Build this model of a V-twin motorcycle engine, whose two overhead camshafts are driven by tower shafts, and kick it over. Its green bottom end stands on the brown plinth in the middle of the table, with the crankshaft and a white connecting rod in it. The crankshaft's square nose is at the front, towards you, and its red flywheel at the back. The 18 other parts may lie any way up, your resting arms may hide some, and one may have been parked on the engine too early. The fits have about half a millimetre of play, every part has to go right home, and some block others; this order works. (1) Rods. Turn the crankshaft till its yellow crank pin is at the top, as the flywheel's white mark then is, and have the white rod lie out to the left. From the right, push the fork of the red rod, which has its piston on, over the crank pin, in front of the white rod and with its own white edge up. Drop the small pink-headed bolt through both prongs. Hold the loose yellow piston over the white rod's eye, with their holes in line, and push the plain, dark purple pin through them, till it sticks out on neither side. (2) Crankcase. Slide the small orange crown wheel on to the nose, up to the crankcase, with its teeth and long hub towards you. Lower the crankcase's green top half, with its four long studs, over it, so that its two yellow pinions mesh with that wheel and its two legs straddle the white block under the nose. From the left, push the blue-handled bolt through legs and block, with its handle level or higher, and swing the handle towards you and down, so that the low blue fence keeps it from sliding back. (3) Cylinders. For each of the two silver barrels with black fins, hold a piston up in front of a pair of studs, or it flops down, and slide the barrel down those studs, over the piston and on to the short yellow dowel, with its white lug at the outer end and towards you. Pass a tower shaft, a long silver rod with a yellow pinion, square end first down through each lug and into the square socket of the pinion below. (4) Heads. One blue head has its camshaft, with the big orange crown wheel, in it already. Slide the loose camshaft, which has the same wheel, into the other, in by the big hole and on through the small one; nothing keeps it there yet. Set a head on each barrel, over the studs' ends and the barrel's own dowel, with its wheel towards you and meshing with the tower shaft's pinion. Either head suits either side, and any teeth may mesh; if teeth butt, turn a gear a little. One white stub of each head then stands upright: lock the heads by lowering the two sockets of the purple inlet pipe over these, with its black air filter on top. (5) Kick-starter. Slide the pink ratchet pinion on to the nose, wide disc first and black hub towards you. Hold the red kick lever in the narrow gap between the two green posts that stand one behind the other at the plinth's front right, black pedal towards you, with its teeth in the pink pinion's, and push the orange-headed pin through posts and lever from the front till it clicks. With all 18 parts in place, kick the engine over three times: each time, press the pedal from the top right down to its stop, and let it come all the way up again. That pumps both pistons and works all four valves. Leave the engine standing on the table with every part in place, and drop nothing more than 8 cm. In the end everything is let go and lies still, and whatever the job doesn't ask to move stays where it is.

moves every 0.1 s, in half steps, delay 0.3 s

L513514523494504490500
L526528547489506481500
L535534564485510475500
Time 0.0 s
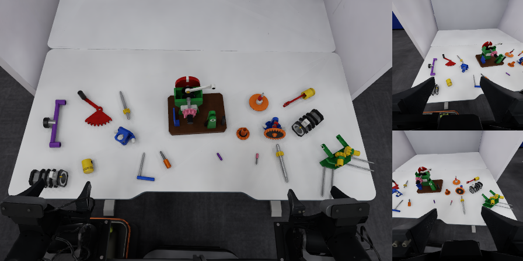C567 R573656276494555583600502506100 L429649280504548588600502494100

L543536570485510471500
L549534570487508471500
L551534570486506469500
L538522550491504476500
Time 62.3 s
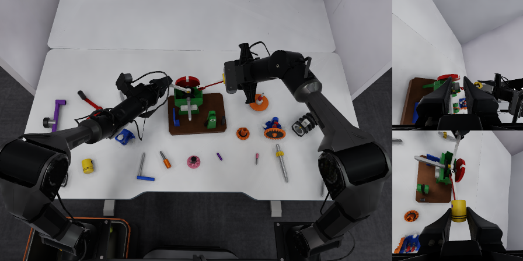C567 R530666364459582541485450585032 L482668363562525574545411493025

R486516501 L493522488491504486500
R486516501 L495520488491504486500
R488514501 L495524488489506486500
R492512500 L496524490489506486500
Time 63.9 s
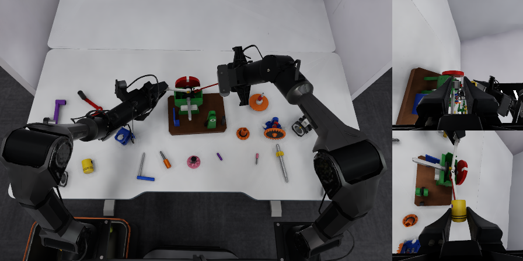C567 R527669364461582541485450585032 L479674361569523569529404503025

hold
L502502500500500500475
L502502500500500500475
L502502500500500500484
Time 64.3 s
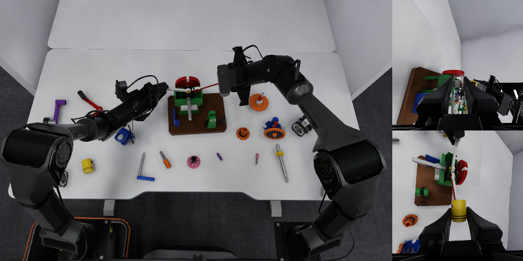C567 R527669364461582541485450585032 L480674361569523569529404503025

L500502500500500500485
L500502500500500500485
hold
hold
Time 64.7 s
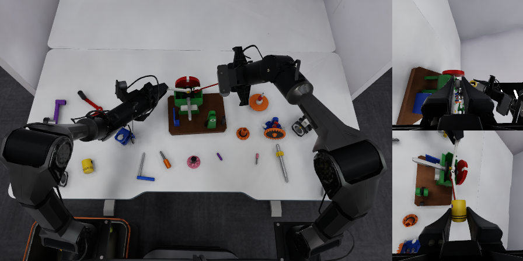C567 R527669364461582541485450585032 L480674361569523569529404503016

hold
R498502500
R494504500500500502490
R494504500
R492506500
R492504498
R494502498498498502490
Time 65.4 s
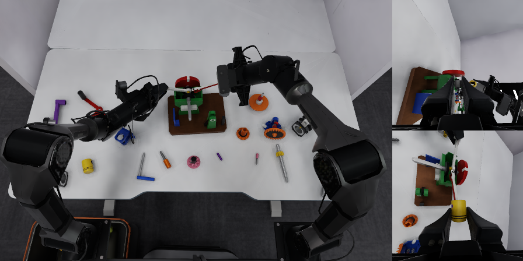C567 R527669364461582541485450585032 L480674361569522569529404503016

R494500496
R496500496
R496498496
R494498496
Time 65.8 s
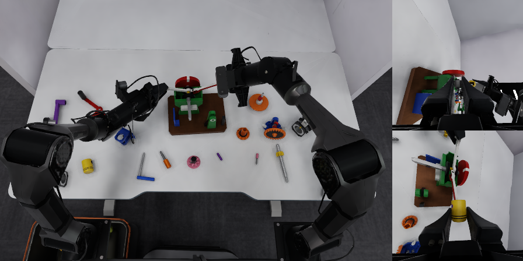C567 R526670363461582541485450585032 L480674361569522569529404503016

R496498496
R496498496
R496498496
R498498496
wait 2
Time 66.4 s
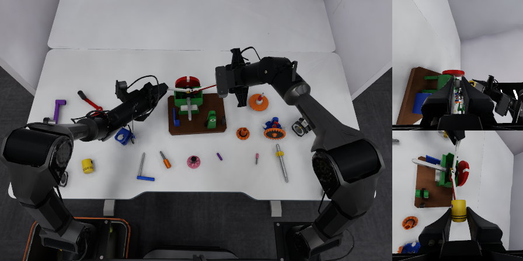C567 R526670363460582541485450586032 L480674361569522569529404503016

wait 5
R498500500
R496500498
R494500498
R494500498502500500490
R492502498
R492502498
R492502498
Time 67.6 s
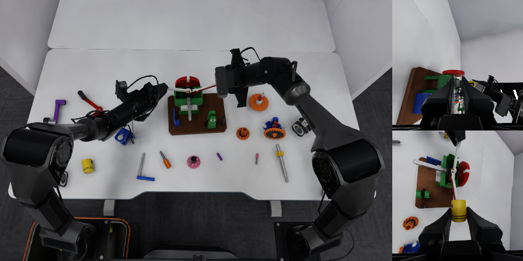C567 R525670363460582540485450586032 L480674361569522569529404503016

R492504498
R492504498
R492506498
R492508498
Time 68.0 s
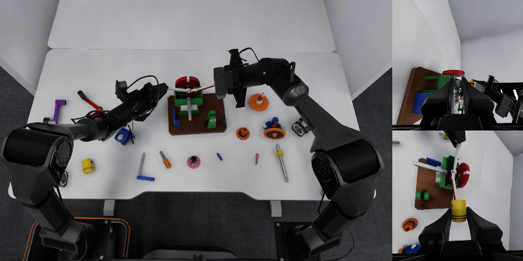C567 R524671363459582541485450585032 L480674361569522569529404503016

R488510499
R484510499
R482512499
R480512499
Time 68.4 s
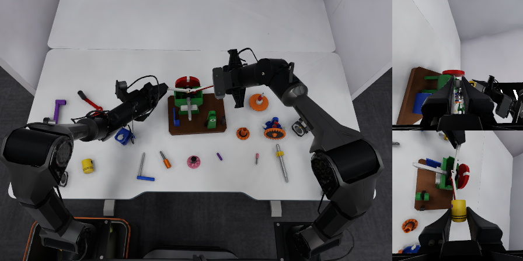C567 R524671363459582541485450585032 L480674361569522569529404503016

R478512499
R480510499
R482508501
R484506501
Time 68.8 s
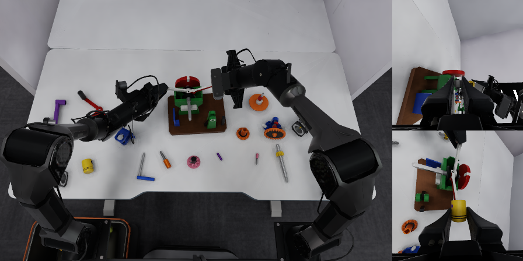C567 R522672363460582541485450585032 L480674361569522569529404502016

R484506501
R488504501
R490504500
R492502500
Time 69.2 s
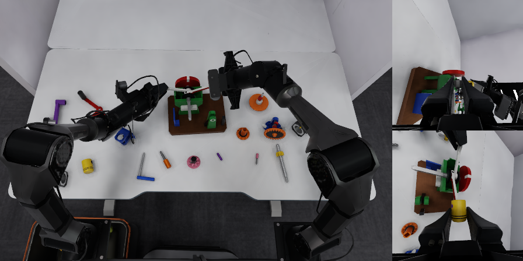C567 R521673362460582541486450585032 L480674361569522569529404502016

R492502500
R492502500
R494502500
R496502500
R496502500
R496502500
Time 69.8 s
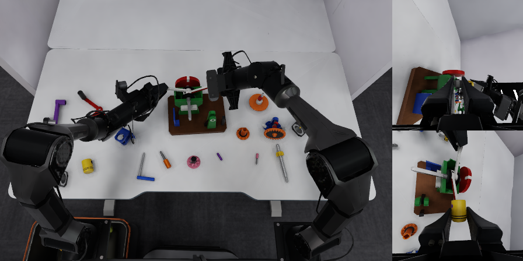C567 R520673362460582541485450585032 L480674361569522569529404502016

R496502500
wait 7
R500504500500500504490
R500508500500500510490
R502510502501500514490
R502510502501500516490
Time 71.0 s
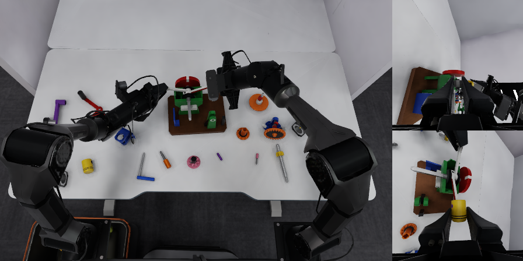C567 R520673363460582541484450585032 L479674361569522569529404503016

R502510502501500518490
R502508500501500518490
R502506500501500516490
R502504500501500512490
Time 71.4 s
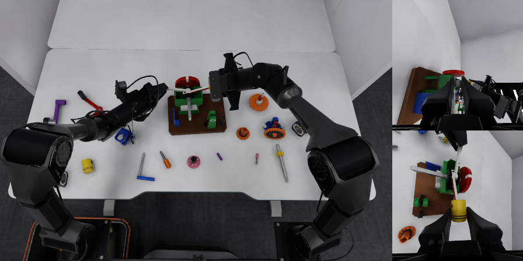C567 R521675363454579541487449585032 L479674361569522569529404503016

R500500500500502508490
hold
hold
hold
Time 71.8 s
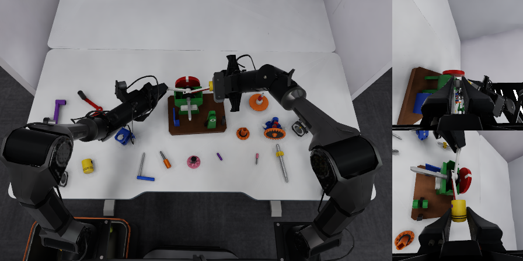C567 R521676363449576541491448585032 L479674361569522569529404503016

hold
R502498500500502502523 L502500500500500500518
R502498500500502502523 L502500500500500500518
R502498500500502504519 L504500500500500500514
R512500503
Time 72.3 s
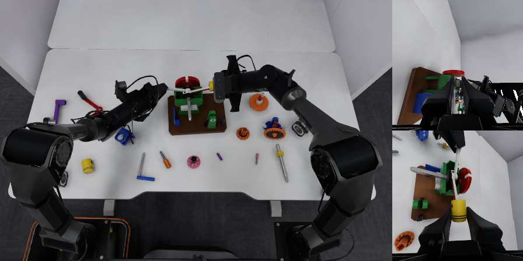C567 R521676363449576541491448585034 L479674361569522569529404503019

R516500505
R516498507 L498496502
R512498505 L498496502
R508498502
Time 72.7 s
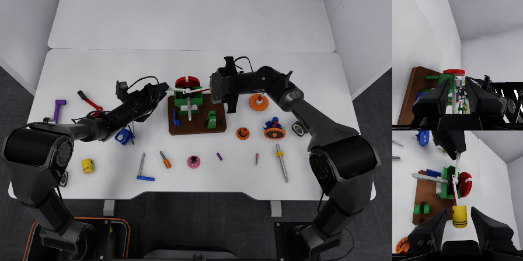C567 R518676362447575540493449586053 L480675361569523569529404503032

R504498500
hold
R500496500
R500496500
